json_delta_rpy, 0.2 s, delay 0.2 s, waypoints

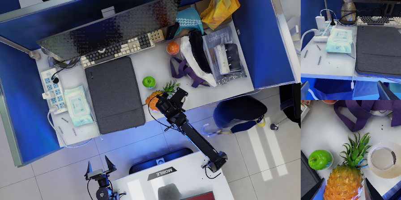R 444 -180 178, 51 -20 -84, -71 -65 -27, 49. L 247 294 148, 97 0 -24, 1 -100 4, 88. Camera 417 -60 1506, 3 -1 -100, -32 -95 0

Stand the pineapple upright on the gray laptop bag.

{"right": {"position": {"x": 14.4, "y": 4.0, "z": -14.7}, "rotation": {"roll": 3.1, "pitch": 8.6, "yaw": -7.0}, "grip": 0.55}}
